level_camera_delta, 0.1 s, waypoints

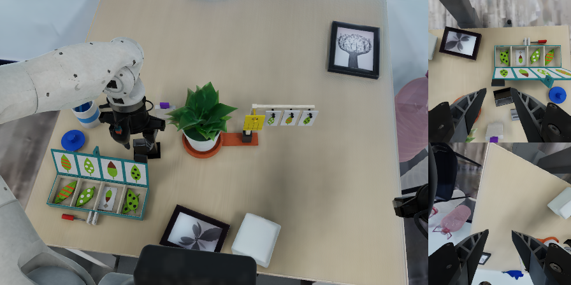R 409 771 239, -8 94 33, -98 -1 -22, 43. L -185 826 392, -4 97 -22, -99 0 16, 46. Camera 988, 0 90 43, 100 0 0

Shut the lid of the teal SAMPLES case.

R500500500500500500499 L500508497500499500501
